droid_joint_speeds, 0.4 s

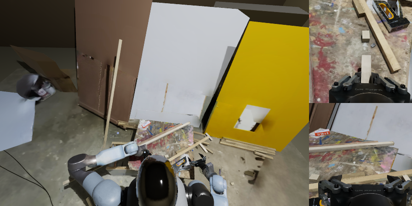R joints -112 77 72 135 18 -31 -38, 302 -341 161, 80 20 -57, 25 -97 1, 103. L joints -2 -38 61 -115 -42 42 23, 336 18 65, 4 -51 -86, -100 -9 1, 22. Camera -49 10 1250, 66 -3 -75, -5 -100 0

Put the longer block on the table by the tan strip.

[0.00, 0.00, 0.00, 0.00, 0.00, 0.00, 0.00, 0.00, -0.41, -0.77, 0.30, 0.62, -0.67, 0.00, -0.38, 1.00]
